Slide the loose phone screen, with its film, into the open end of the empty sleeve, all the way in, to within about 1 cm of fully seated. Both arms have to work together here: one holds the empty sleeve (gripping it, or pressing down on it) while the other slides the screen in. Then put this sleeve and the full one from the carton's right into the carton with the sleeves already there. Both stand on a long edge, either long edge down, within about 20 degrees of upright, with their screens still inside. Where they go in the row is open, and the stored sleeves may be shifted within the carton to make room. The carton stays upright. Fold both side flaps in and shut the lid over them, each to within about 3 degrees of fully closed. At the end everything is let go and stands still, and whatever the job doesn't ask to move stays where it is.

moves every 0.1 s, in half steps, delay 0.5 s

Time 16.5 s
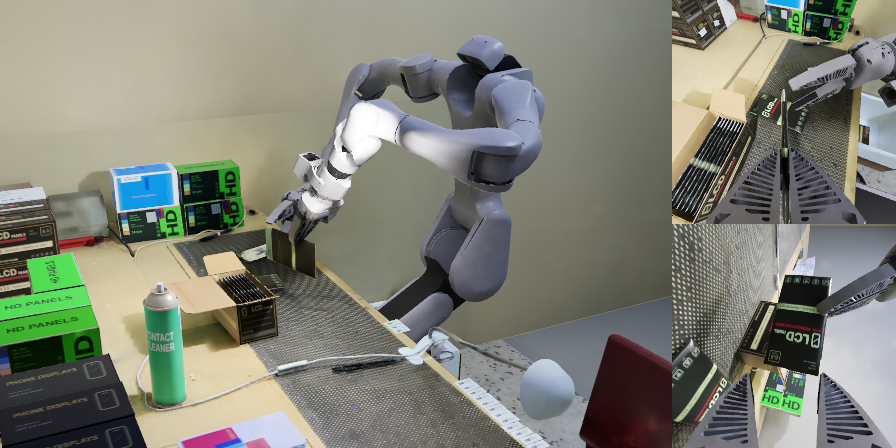C520 R461675691462523410506404473088e531604825 L476665667459583539571502570008e576583585

R456494544534480511500
R461496543535480509500
R465498543535482509500
R467500543534482511500
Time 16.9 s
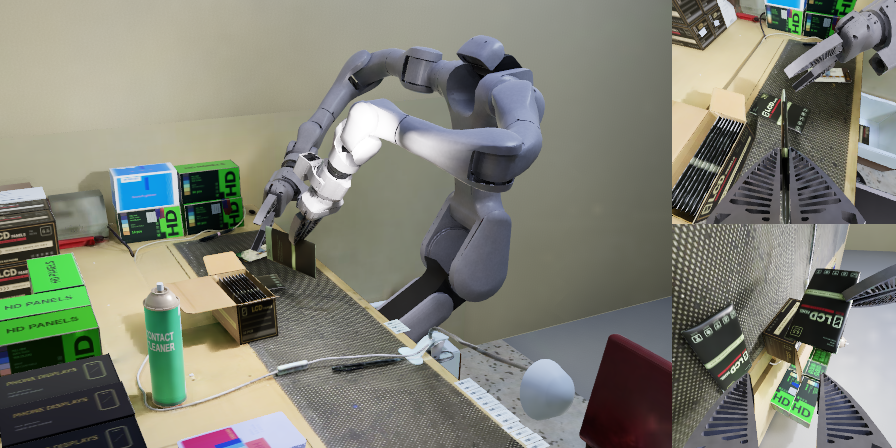C520 R450676700471541414516413453088e527597824 L476665667459583539571502570008e576583585

R473502543533480510500
R475502544533480508500e456450469
R482504544535480509500e459450468
R480498544534480511500
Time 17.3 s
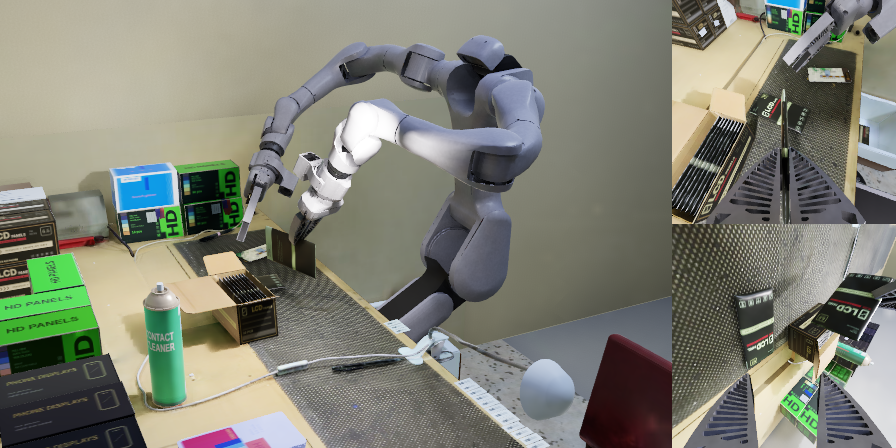C520 R441676710480560423528428436088e520592820 L476665667459583539571502570008e576583585

R488504545535480509500
R493508547535482509500
R500510547535482509500
R505512549536480507500
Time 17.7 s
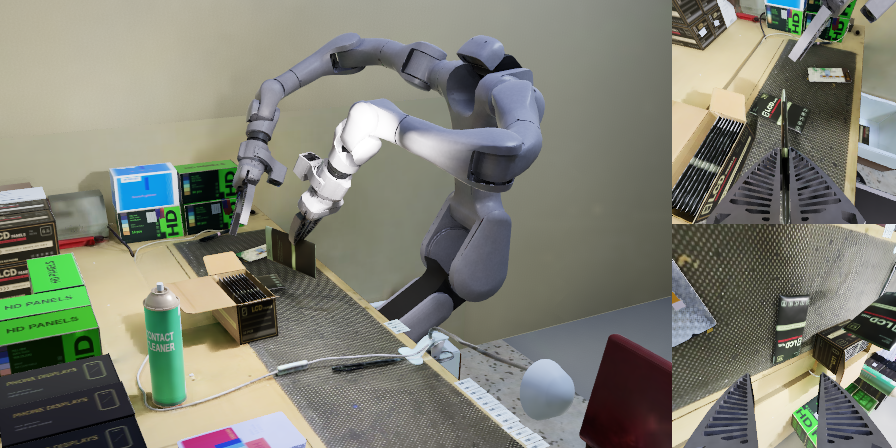C520 R437678720485576437541447426088e512585815 L476665667459583539571502570008e576583585

R512514549536480507500
R512514549535480509500
R514522543533480508500
R514528537534482506500
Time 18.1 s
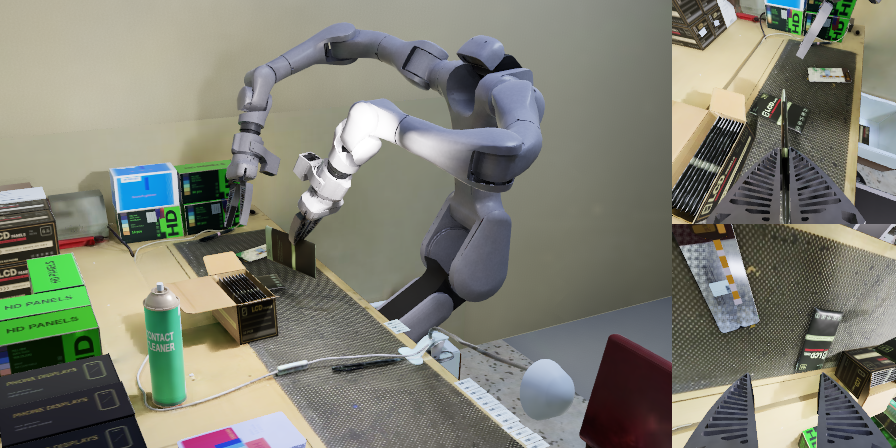C520 R434679729487588455554468422088e506577810 L476665667459583539571502570008e576583585

R512550526520490503500
R512566513506496500500e494534498
R509566510e499540504
R508554503
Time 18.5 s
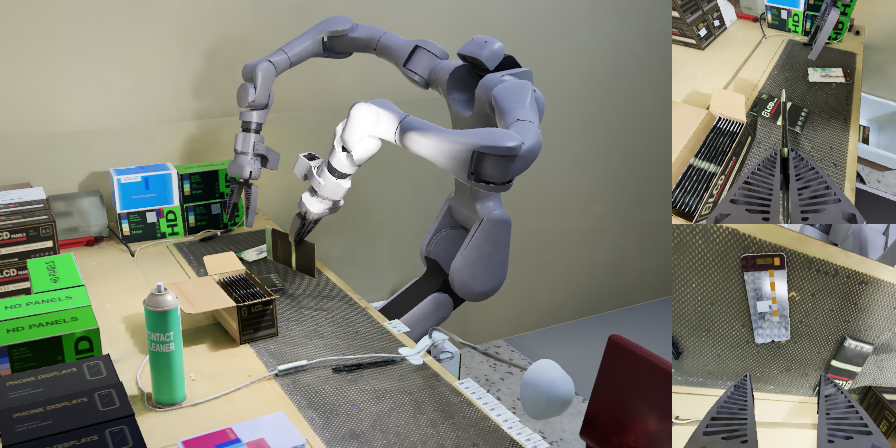C520 R436681739486596476565491425088e503573806 L476665667459583539571502570008e576583585

R503542499
R499532497
R498526499
R498522499
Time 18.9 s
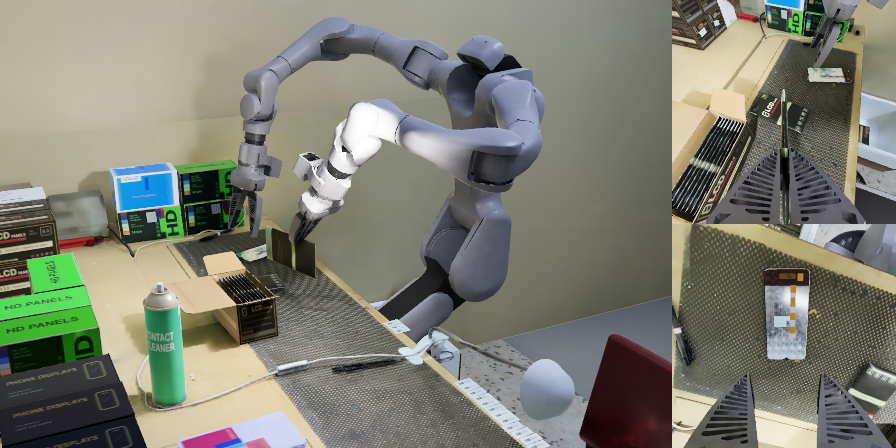C520 R437690744485598487570501428088e501574803 L476665667459583539571502570008e576583585

R498518499
R499516497
R499514497
R498514499
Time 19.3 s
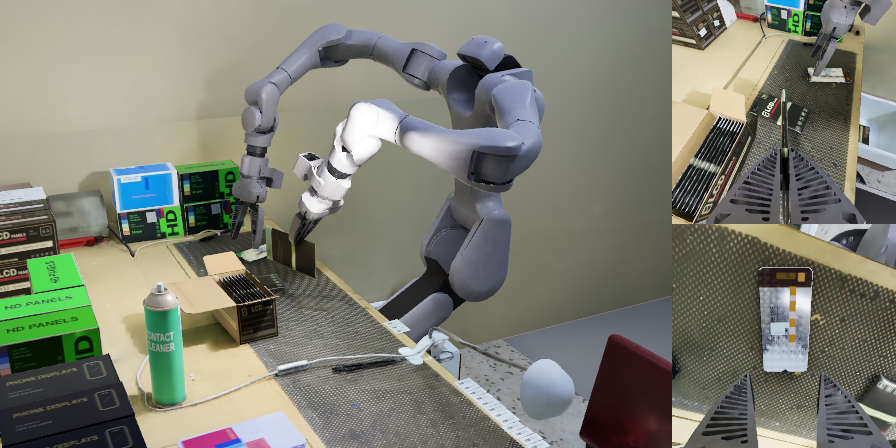C520 R438698744485598487570501428088e501578803 L476665667459583539571502570008e576583585

R498512499
R500512500
R500508500
R498506499
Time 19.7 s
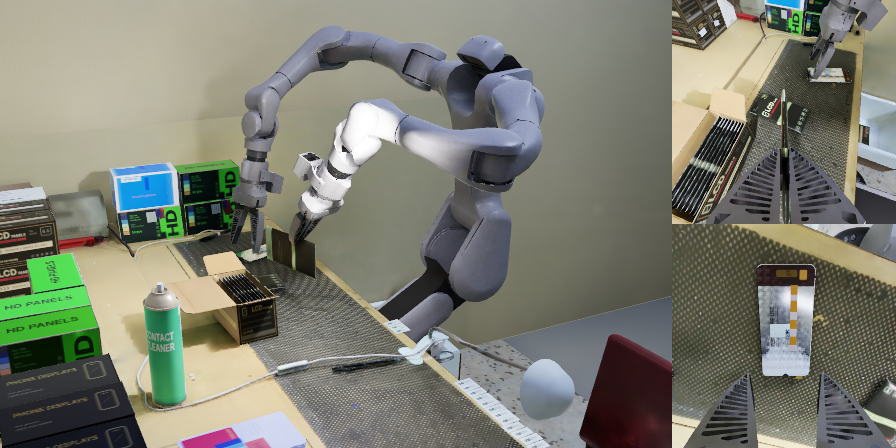C520 R438701744485598487570501428088e500579802 L476665667459583539571502570008e576583585

hold
hold
hold
hold
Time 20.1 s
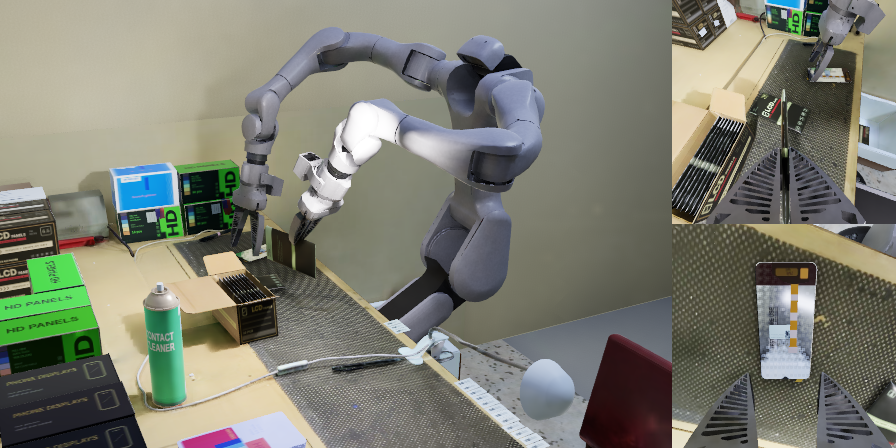C520 R438703744485598487570501428088e500580802 L476665667459583539571502570008e576583585

hold
hold
hold
R502512501
R504522501501502498500
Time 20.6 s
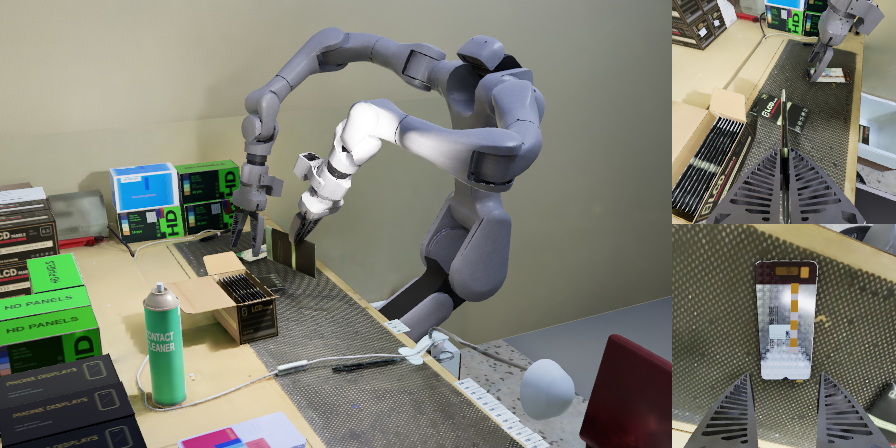C520 R437703744485598487570501428088e500580802 L476665667459583539571502570008e576583585

R504520501
R503512499
R501506498
hold
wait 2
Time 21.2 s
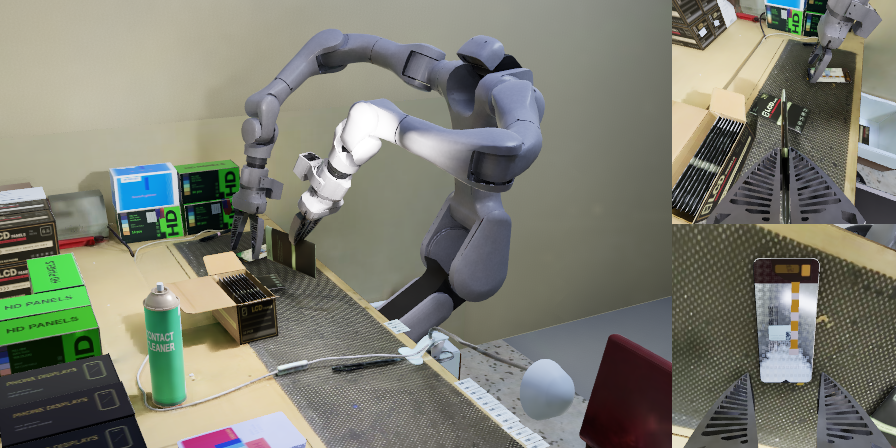C520 R437706744485598487569501428088e499581802 L476665667459583539571502570008e576583585

R501500498500502500495
R501500498500500500495
R500500500499500502490
R500500500499500502490
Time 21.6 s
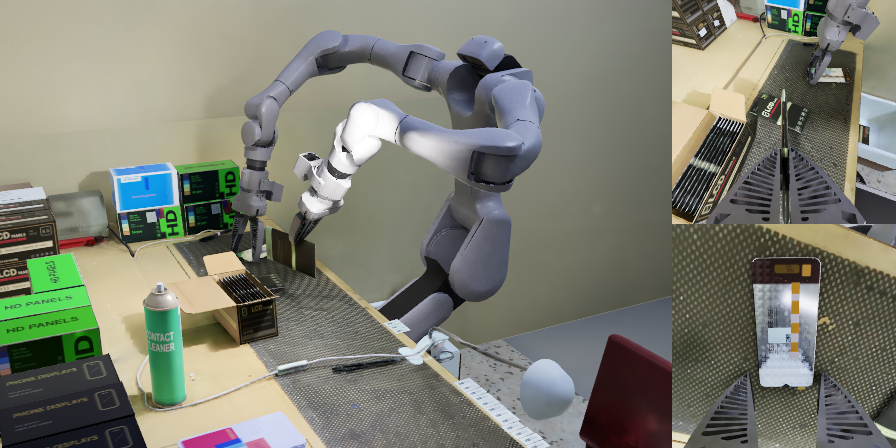C520 R438707744485598487569501428088e499582801 L476665667459583539571502570008e576583585

R500500500500500500490
R499500502500500500490
R499500502500500500490
R502500501500500500490
R502500501500500500495
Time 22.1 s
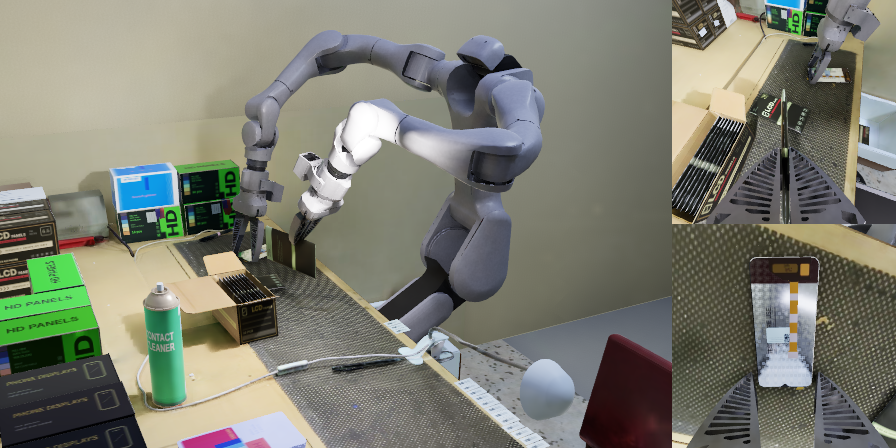C520 R438707744485598487569501428077e499582801 L476665667459583539571502570008e576583585

R500500500500500500495
R497476497499502497495
R496452494495506496505
R485452484486516493500
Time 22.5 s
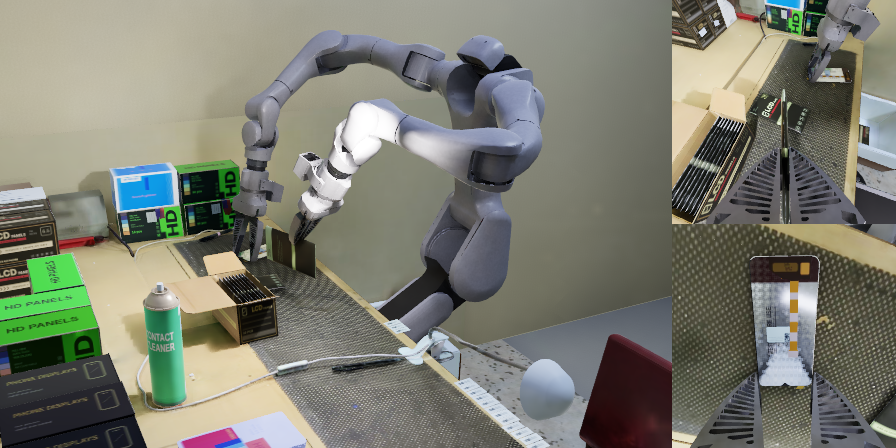C520 R437707744485598487569501428069e499582801 L476665667459583539571502570008e576583585

R477464476479524488500
R474474478476528485500
R479480477476528485500
R479480477476528485500
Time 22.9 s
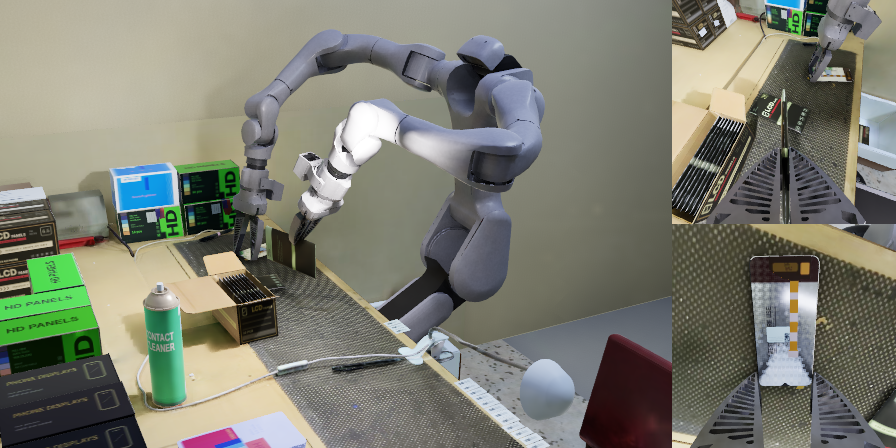C520 R438705744486598487568500427068e499581801 L476665667459583539571502570008e576583585

R479480477476528485500
R480482478475528487500
R481482476475528487500
R482482479474528490500
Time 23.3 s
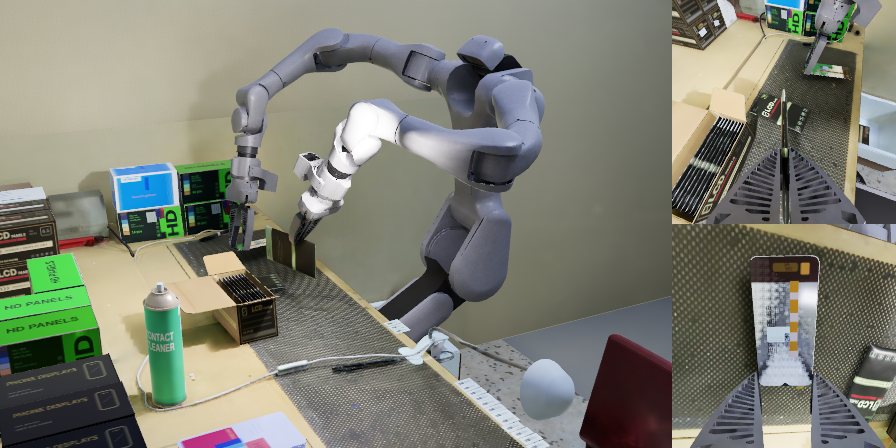C520 R434698739491596474555483418068e499581801 L476665667459583539571502570008e576583585

R480480478473528492500e517530523
R480480480472528494500e522532527
R484488486472528494500
R484486486472528494500
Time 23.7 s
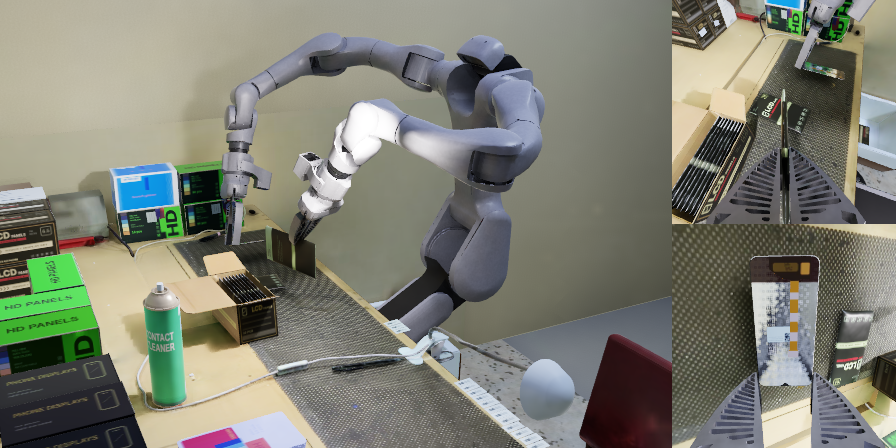C520 R430694734494591459535463414068e499584801 L476665667459583539571502570008e576583585

R482480480470530493500
R482480480471530498500
R484480481471528502500
R485480484471528504500
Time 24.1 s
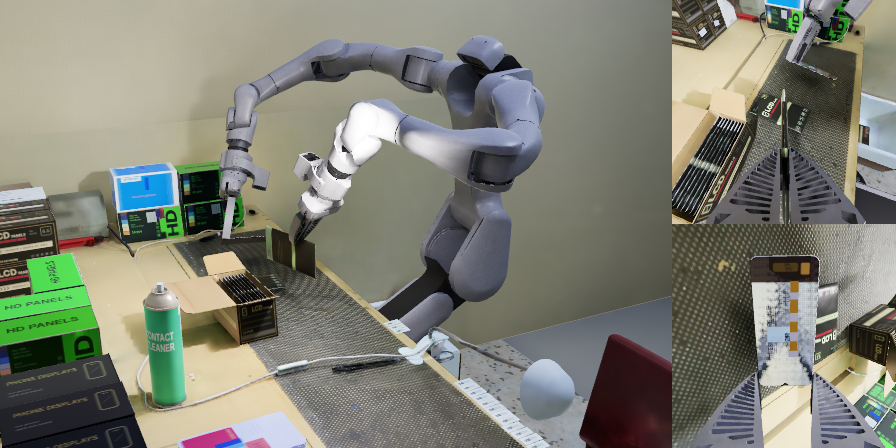C520 R427690729490582444517446418068e502589804 L476665667459583539571502570008e576583585

R485478484471530504500
R488480485471530502500
R492484488471528502500
R496488492473528505500
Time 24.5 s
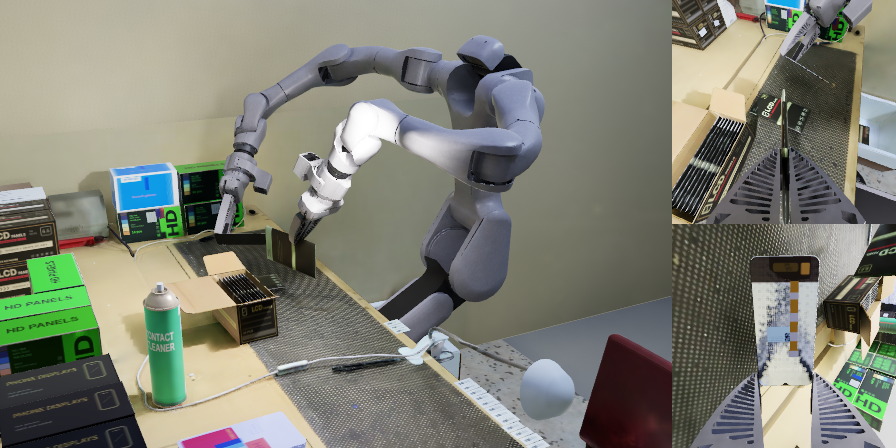C520 R424686724480570431500430429068e508593811 L476665667459583539571502570008e576583585

R499488491474530507500
R501488492473530509500
R502490494473530509500
R508494496475530510500
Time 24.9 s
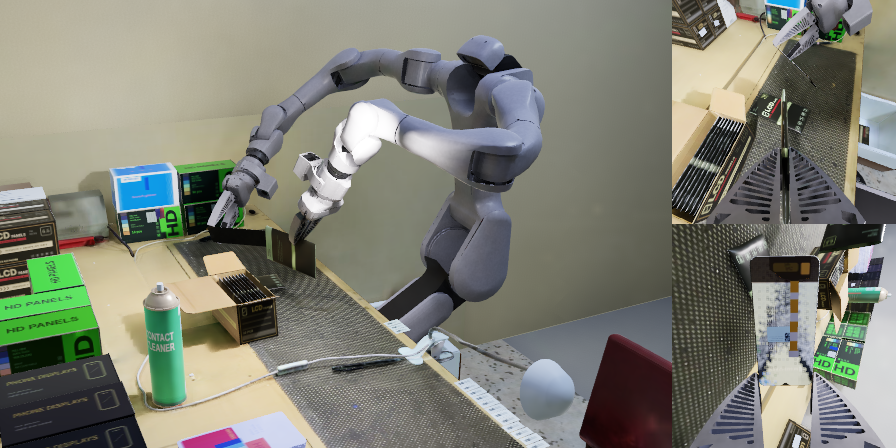C520 R421681720464554424489417446068e518597818 L476665667459583539571502570008e576583585

R512496496476528513500
R520498497476528513500
R527500497478528513500
R539506497480526514500e468528476
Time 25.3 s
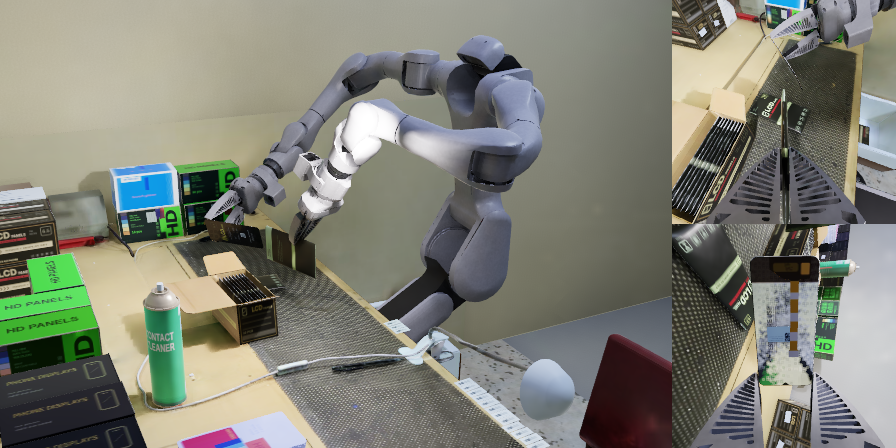C520 R420677717445536424486407466068e525600822 L476665667459583539571502570008e576583585

R543508499483522513500e470536472
R534508493490514509500
R526508488497506503500
R520506486498502499500
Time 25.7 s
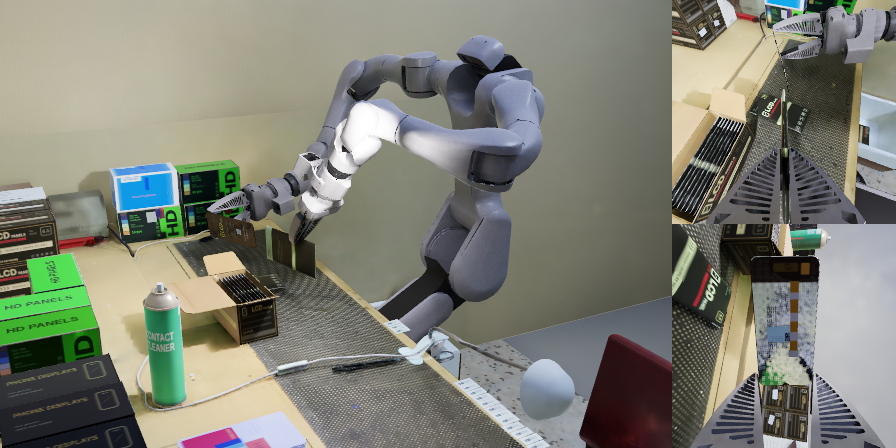C520 R422673716428516433491401486068e526603822 L476665667459583539571502570008e576583585

R513498488
R510498489499502502500e513522500
R507498492e515524501
R516518502501502498500
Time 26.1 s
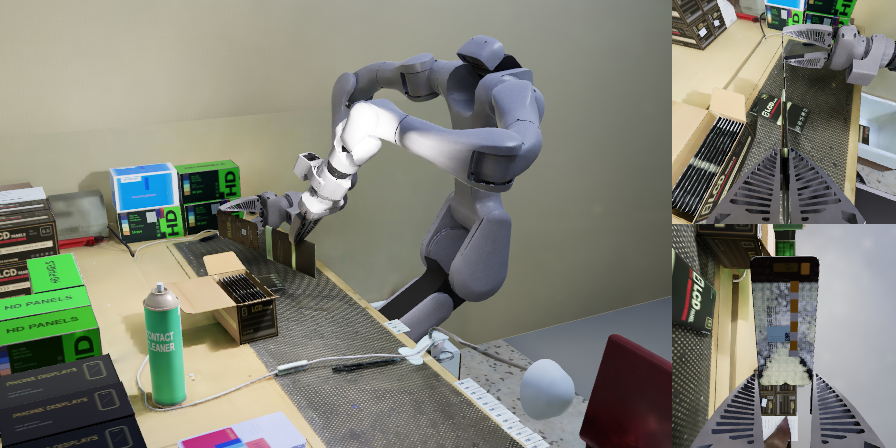C520 R428673716418503442498400497068e521609818 L476665667459583539571502570008e576583585

R511510500
R507498494
R507498494497502501500
R503496497e510516502
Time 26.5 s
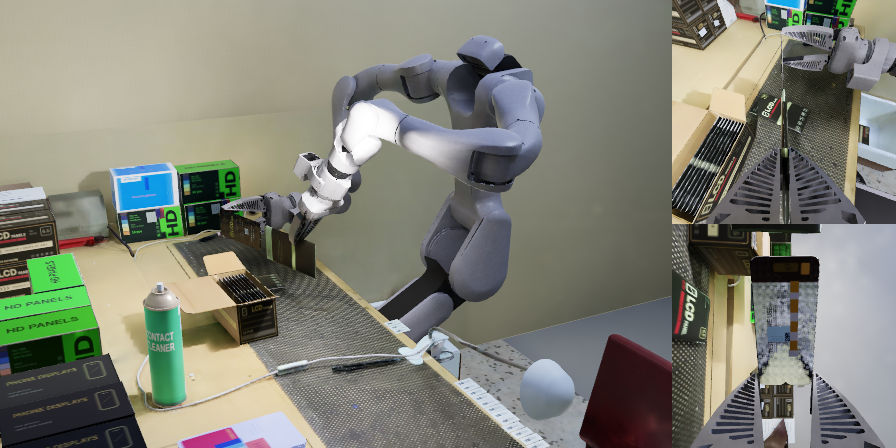C520 R430672713418501443500400499068e521611817 L476665667459583539571502570008e576583585

Re511512504
R504512506
R500506504
hold
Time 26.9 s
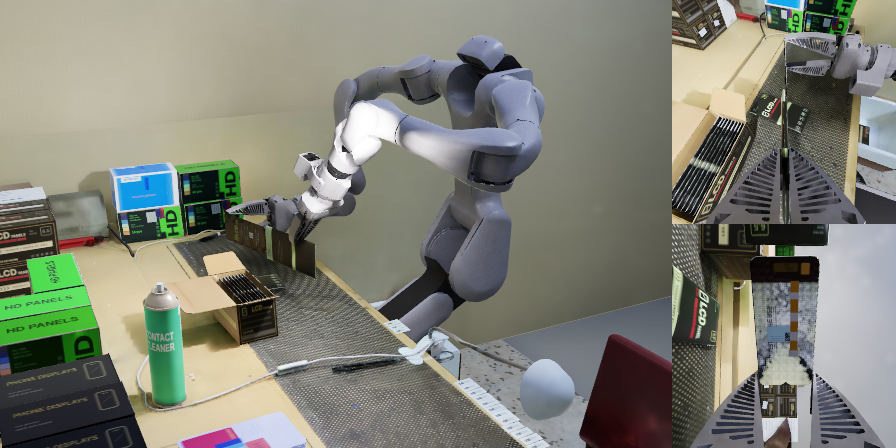C520 R432674713418501443499400499068e523613818 L476665667459583539571502570008e576583585

hold
R501502496
R505502491502500501500
R506500489
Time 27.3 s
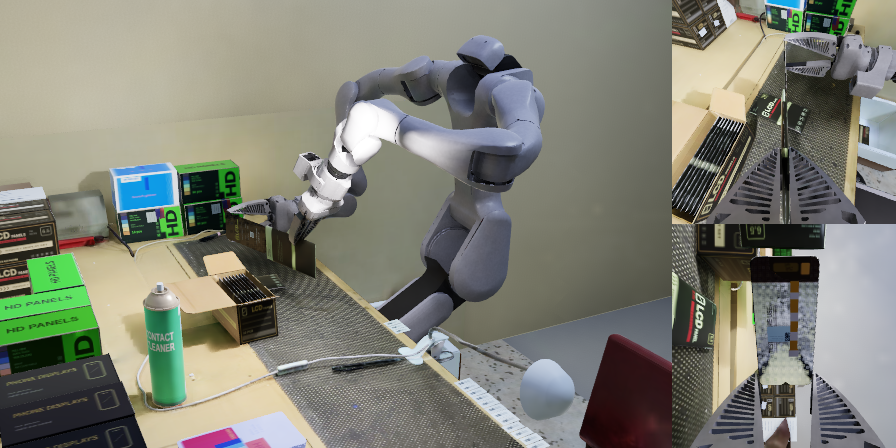C520 R433673712417501444499400500068e524615818 L476665667459583539571502570008e576583585

R505498491
R505500491e513512505
R505500491e515514506
R511514500
R506508500
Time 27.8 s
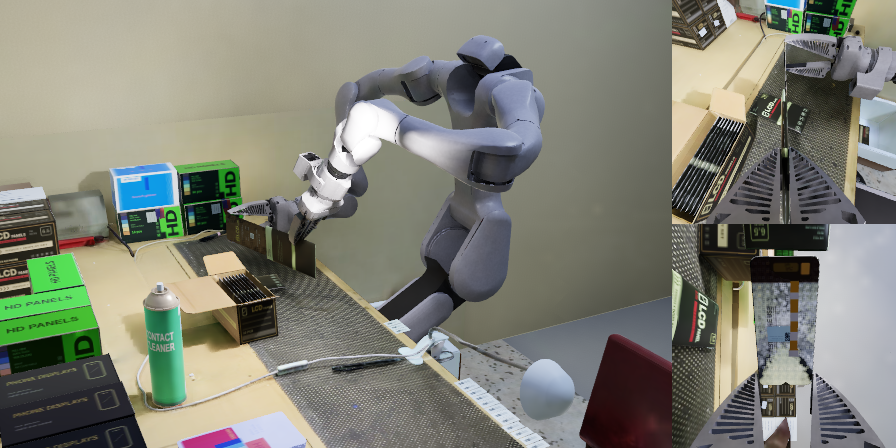C520 R433674712417501444500400499068e524615817 L476665667459583539571502570008e576583585

R501496496
R500496494
R500496494
R502498494e511512504
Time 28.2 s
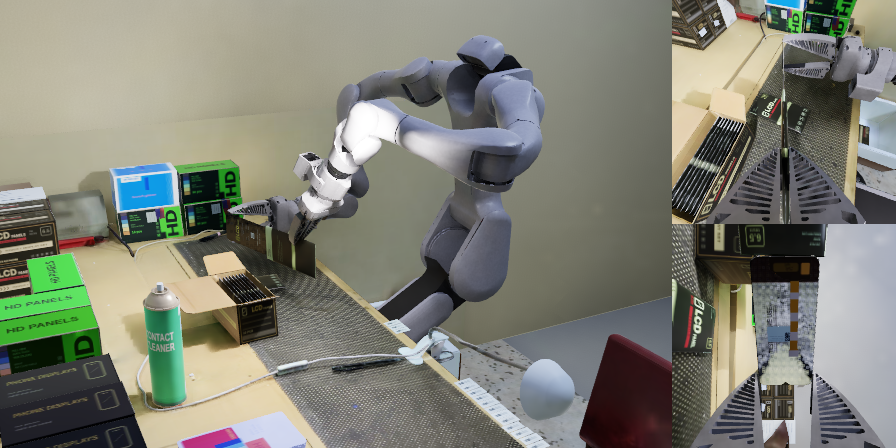C520 R434674710417501444500400499068e525617817 L476665667459583539571502570008e576583585

R502498494e515512506
R510514502
R509510499
R503500497
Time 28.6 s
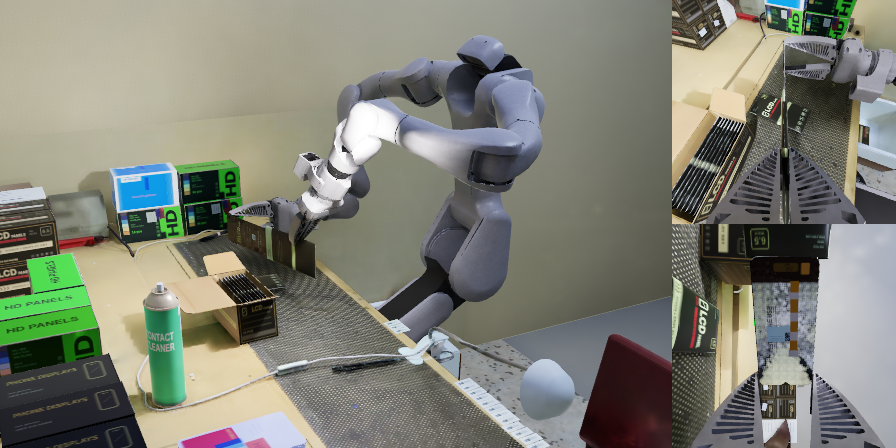C520 R434674710417501444499400499068e525618818 L476665667459583539571502570008e576583585

hold
hold
hold
R502498494
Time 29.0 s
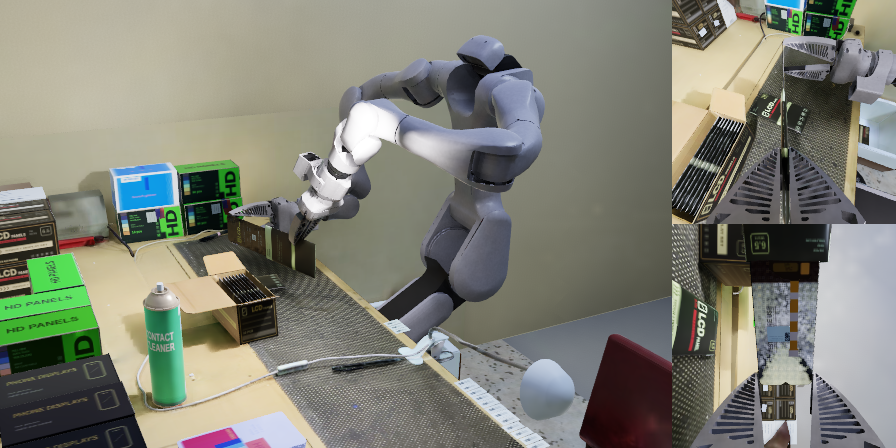C520 R435674709417501444499400499068e527619818 L476665667459583539571502570008e576583585

R503496491
R510496484
R518498479
R525500473
R530498471e512524496
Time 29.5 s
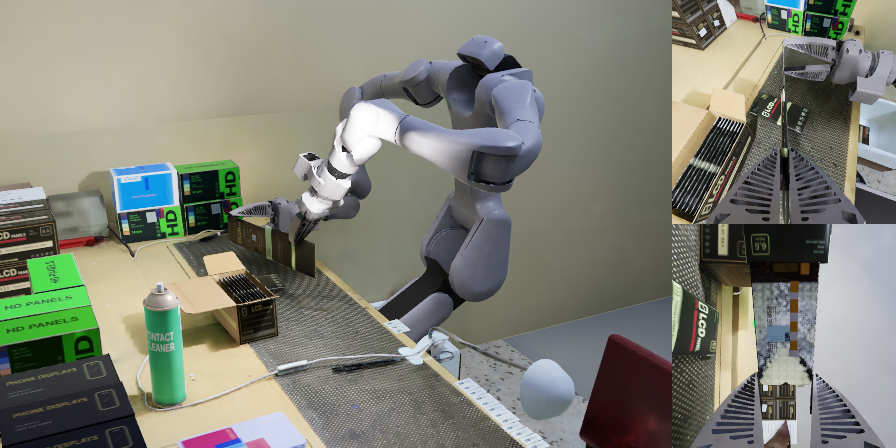C520 R435674709417501444500400499068e527619818 L476665667459583539571502570008e576583585

R537500464e515530493
R549514465
R549510460
R544502456
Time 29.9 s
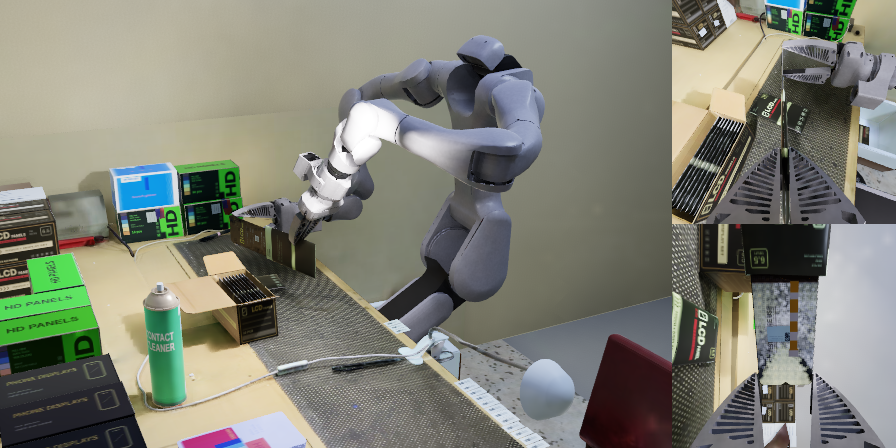C520 R437673706417501444500400499068e526621817 L476665667459583539571502570008e576583585

R544500456e515538482
R546500457e521540484
R551512461
R549510459
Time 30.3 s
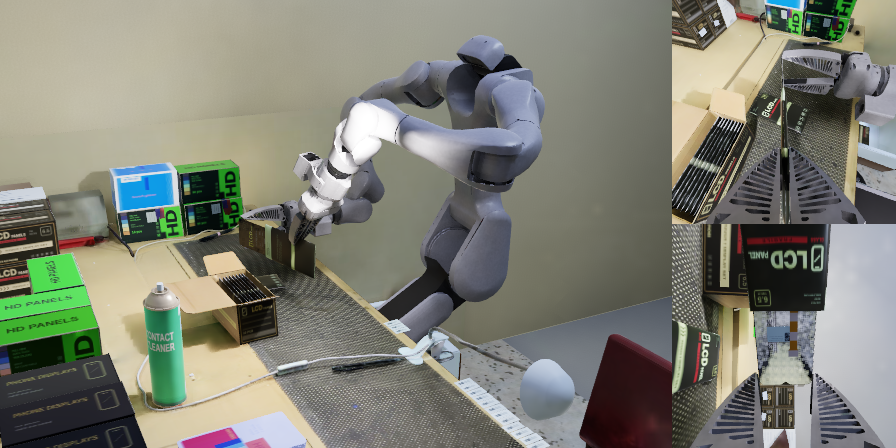C520 R444673699417501444500400499068e528627814 L476665667459583539571502570008e576583585

R529502472501498498524
R515506488501498498524e511508500
R503502499500500500516e511504504
R501508503
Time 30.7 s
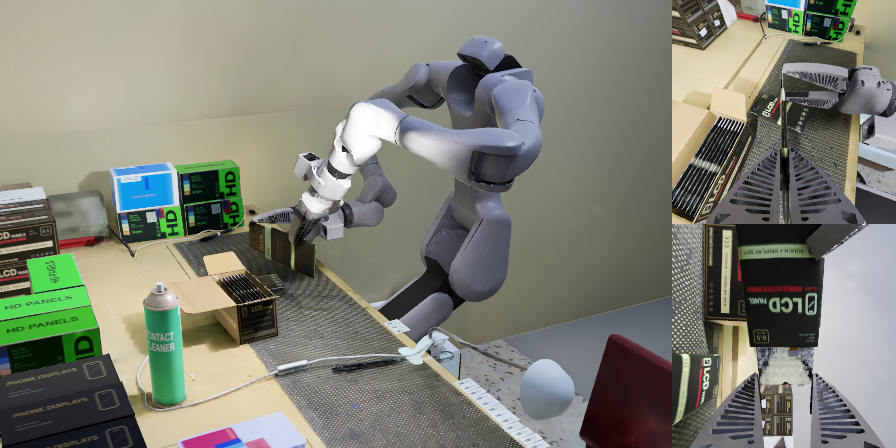C520 R452673691417500444500400499068e529634810 L476665666459583539571502570008e576583585

R502506501
hold
hold
R476494514
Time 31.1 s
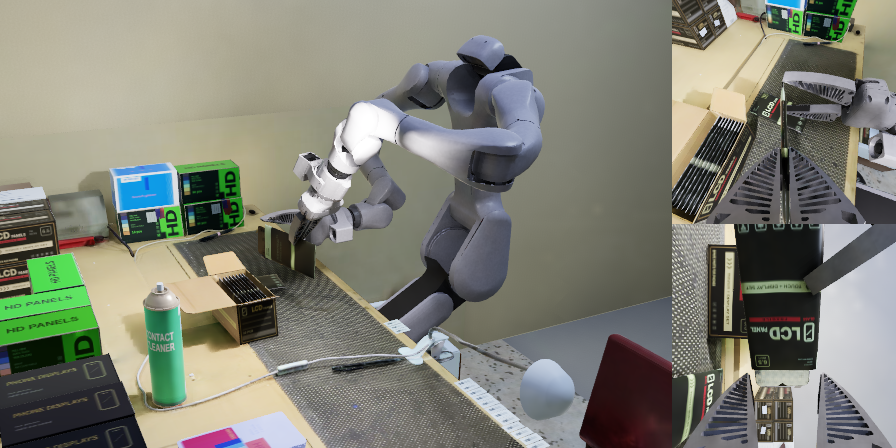C520 R457672687418501443500400499089e530637807 L476665666459583539571502570008e576583585

R451488529
R459484523502500501495
R484492509502500501495
R497496501500500500490e507502505
R502498501500500500490
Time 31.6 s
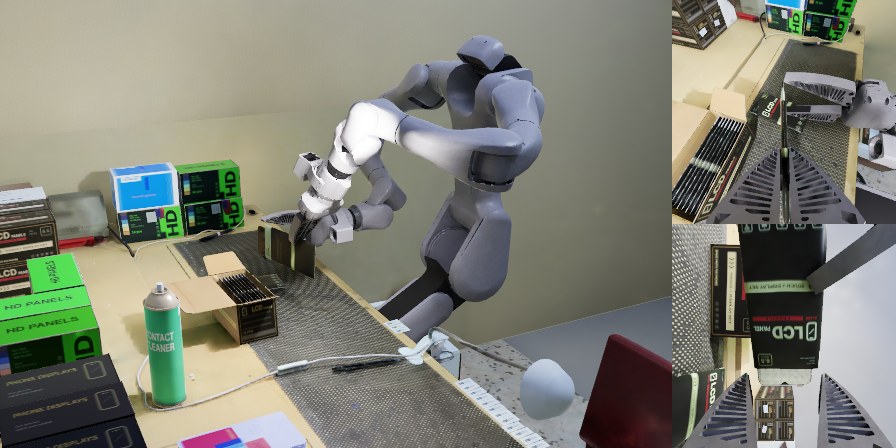C520 R456673687418501443499400499091e531637808 L476665667459583539571502570008e576583585

R504502501500500500490
R503500499500498500490
R502500501500500500490
R500500500500500500490
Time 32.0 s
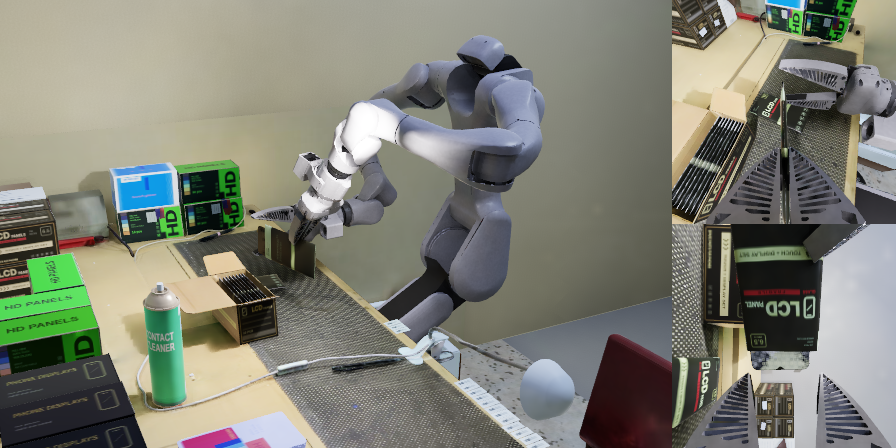C520 R450671691417502444499400498084e530634811 L476665667459583539571502570008e576583585

R500500500500500500490
R498498499499500502490
R498498499499500502490
R500500500500500500491
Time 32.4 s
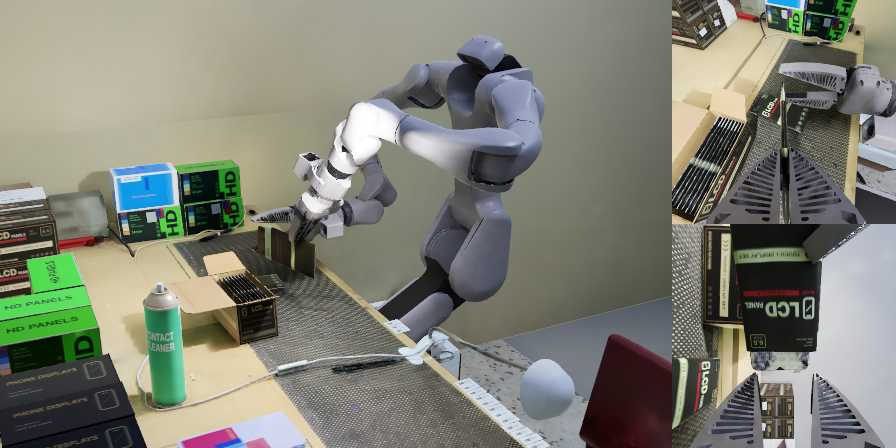C520 R451672691418502443499400498067e531634811 L476665667459583539571502570008e576583585

R501498498500500500495
hold
hold
hold
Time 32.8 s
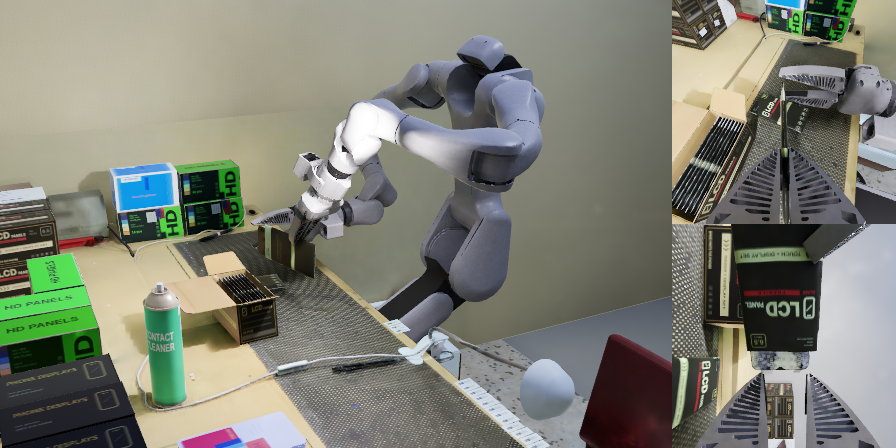C520 R451672691418502443499400498051e531634811 L476665667459583539571502570008e576583585

hold
hold
hold
R510500489
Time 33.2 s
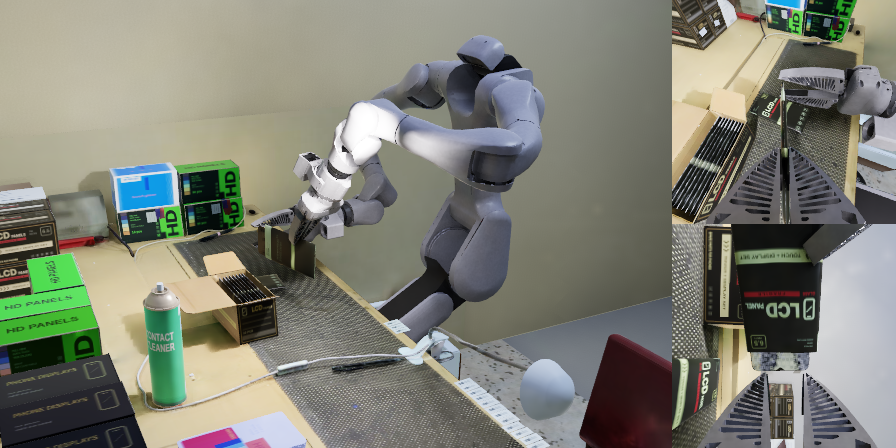C520 R451672691418502443499400498044e531634811 L476665667459583539571502570008e576583585

R523500479
R529504474
R527508478
R523506485
R519508490e516514497
R511508506e519504511
R508512520
R505508521
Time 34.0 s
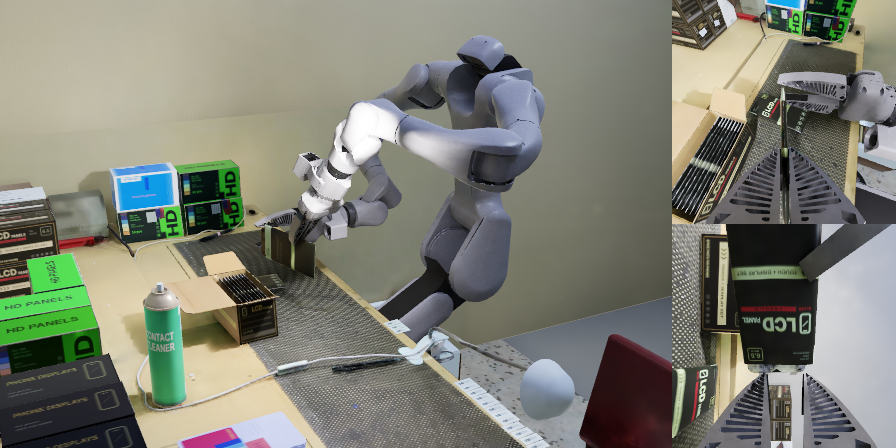C520 R454671687417501444500400498044e531637808 L476665667459583539571502570008e576583585

R502502518
R501502515
R501504513
R502504511
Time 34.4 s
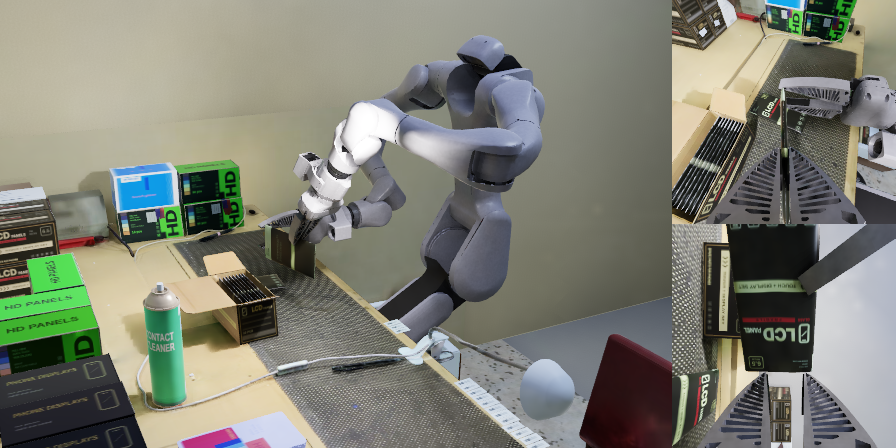C520 R456671687417501444500400498044e533638808 L476665667459583539571502570008e576583585

R503504510
R503504510e517498513
R504502508e517500511
R509512505
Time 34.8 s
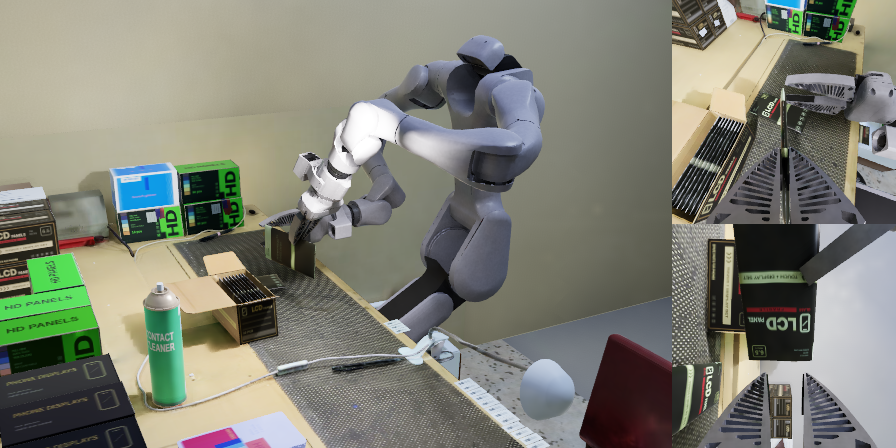C520 R456671690417501444500400498044e534637811 L476665667459583539571502570008e576583585

R506508502
hold
hold
hold
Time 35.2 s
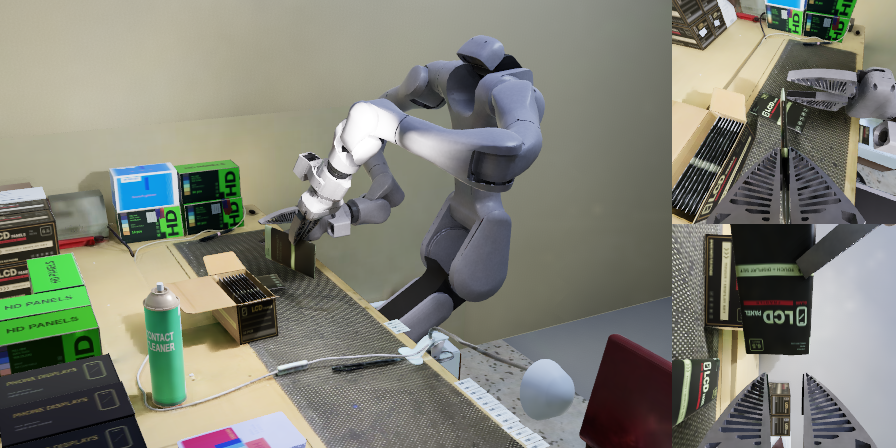C520 R455670692417501444501400498044e535636812 L476665667459583539571502570008e576583585

hold
hold
R499500502487506489540 L496490499511502510500
R498502506476512478540 L494478498521502523500
R506508502474512473540 L494480487524500528500
